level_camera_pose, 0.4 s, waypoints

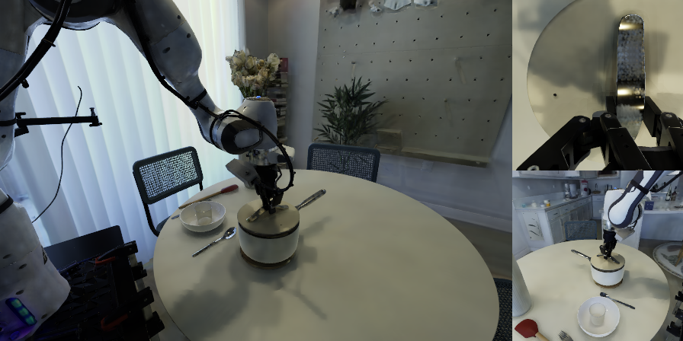R 33 419 682, 8 100 5, -52 0 86, 27. Camera 584, -1 39 92, 100 2 0
R508605420508600505448500586027

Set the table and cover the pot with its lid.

R509608421509599506448500586000
